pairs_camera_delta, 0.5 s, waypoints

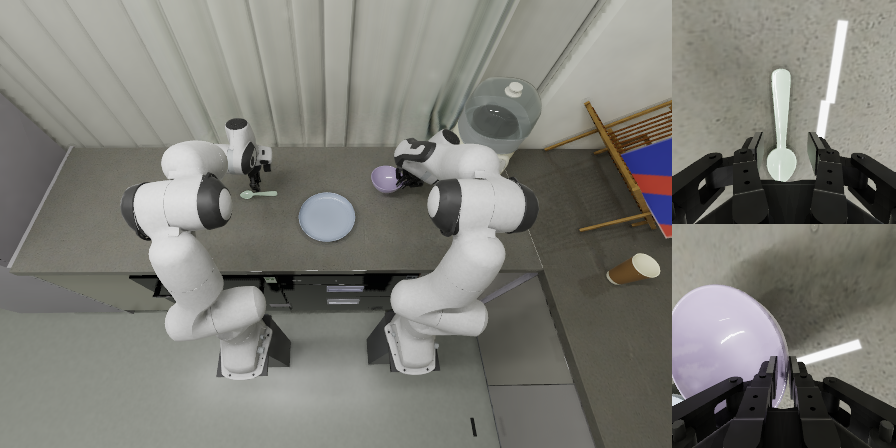R 272 -166 1279, -30 35 89, 86 50 10, 11. L -324 -166 1271, -2 48 88, 10 88 -47, 40. Camera 1137, 2 -47 -88

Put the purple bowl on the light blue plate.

R: position x=+3 y=-6 z=-12 rotation rx=+0.0 ry=+1.0 rz=-0.6 grip=-10 | L: position x=+0 y=+0 z=+0 grip=-1
